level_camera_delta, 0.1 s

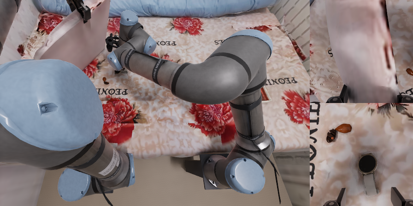R -192 647 551, -29 96 -1, -1 0 100, 67. L -338 376 602, -31 92 25, 72 40 -58, 63. Camera 739, 2 91 41, 100 -2 0

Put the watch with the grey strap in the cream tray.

R486500505500496501501 L501503499499500500460
